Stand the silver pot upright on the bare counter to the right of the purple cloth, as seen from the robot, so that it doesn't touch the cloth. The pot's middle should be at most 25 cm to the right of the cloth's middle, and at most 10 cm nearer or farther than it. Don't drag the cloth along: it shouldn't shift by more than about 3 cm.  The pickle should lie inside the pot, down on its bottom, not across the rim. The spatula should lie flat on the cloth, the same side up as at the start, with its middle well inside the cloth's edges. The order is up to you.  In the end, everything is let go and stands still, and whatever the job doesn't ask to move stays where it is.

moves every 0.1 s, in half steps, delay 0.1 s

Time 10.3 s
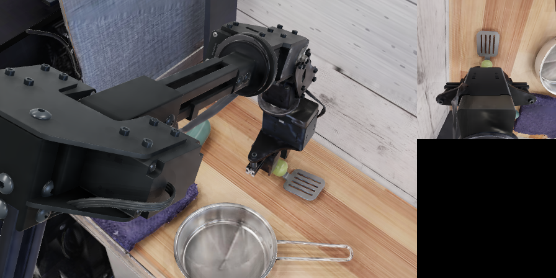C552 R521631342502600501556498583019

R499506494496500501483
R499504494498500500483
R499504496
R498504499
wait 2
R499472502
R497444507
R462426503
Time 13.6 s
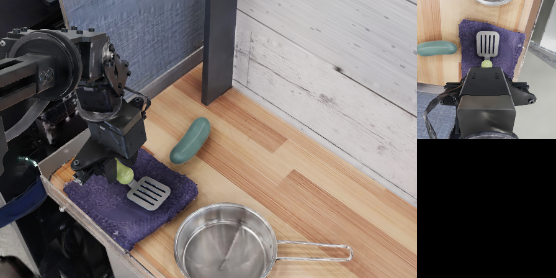C552 R480627335501600501557499582019

R499512496498500500520
R500506498500500500520
R500506498498500500515
R500504498
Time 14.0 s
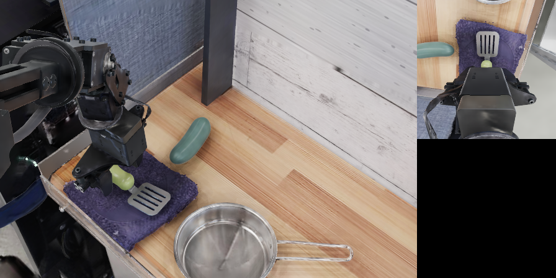C552 R480628335501600501556499583037

R501504496
hold
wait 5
R502468501
R505438503
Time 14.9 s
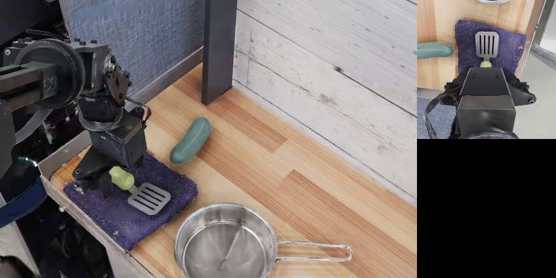C552 R479628334501600498556501583037

R513436511500478500500
R522434524506456499500
R530462524504442499509
R538488522502432500509
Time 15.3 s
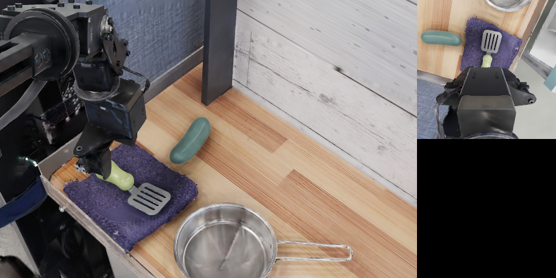C552 R481618338501600498528501596041

R542500521500432500505
R542506521500432498500
R540510521500432498500
R540510519498432500500
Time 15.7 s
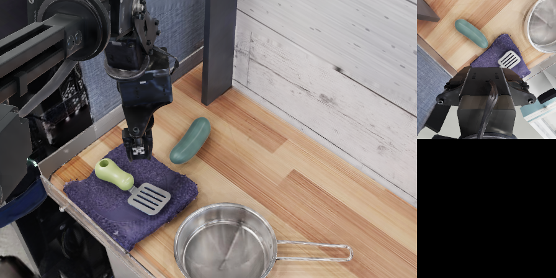C552 R487618345502600500473500596046

R541512519498430500500
R541514519498432500500
R537516518498438500500
R533516517500444500500
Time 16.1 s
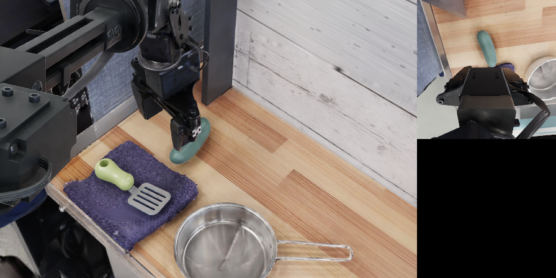C552 R493621351503600500427502569046

R527516510498460500500
R522516507498472500500
R513510503500486500500
R508502500
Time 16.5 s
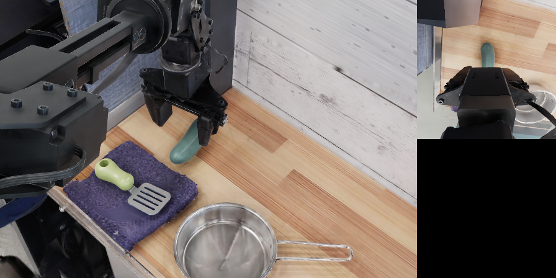C552 R495624353503600499413503549046

R508496500
R508498500
R507496503
R504496501
R504500499
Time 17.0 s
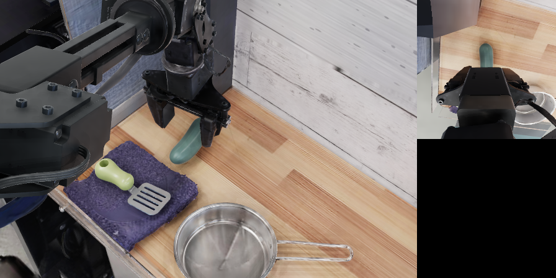C552 R496624353503600500413503550046

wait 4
R500518500
R500536500
R500542500
R500542498
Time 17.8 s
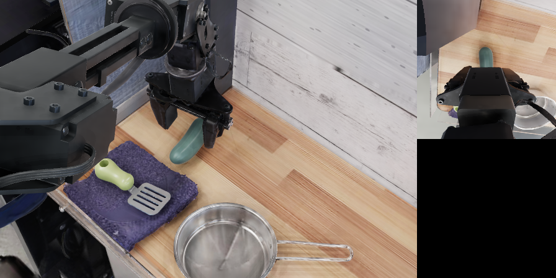C552 R496627354503600502413502550046

R500530498
R500522498
R500514498500500500460
R499508496498500500460
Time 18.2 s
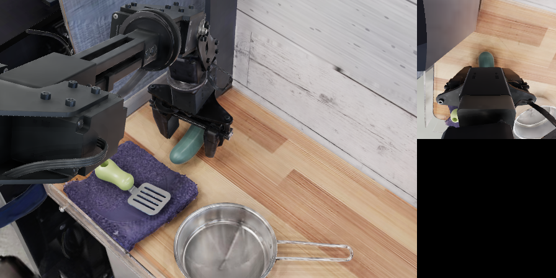C552 R496631355503600502413502550032

R498504499498500500469
R500506498500500500478
R499504496500500500478
R500504498498500500478
R498504499
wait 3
R501472504
R501440506
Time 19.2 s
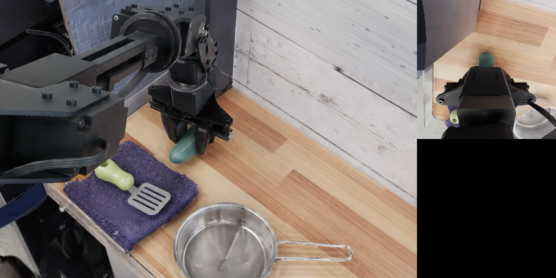C552 R496631354503600501413502550023

R512426471
R520424438
R531438406506504499490
R534468383
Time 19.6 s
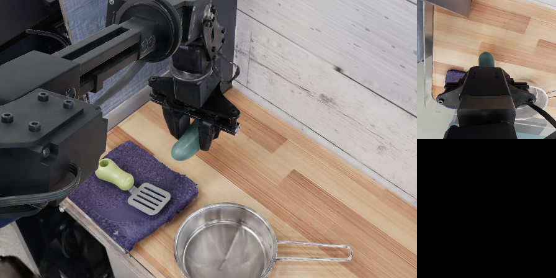C552 R499621343502600499412503548023

R533486387
R532492402503504497490
R524502429
R517508451
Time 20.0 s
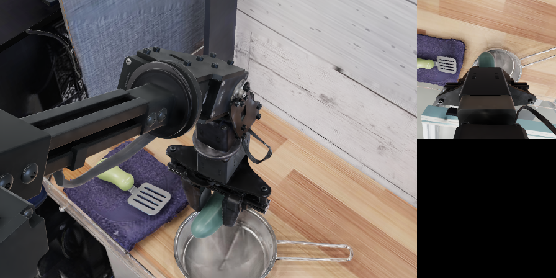C552 R504621322502600498413503549023

R509504477
R505496495
R503492503
R503492503
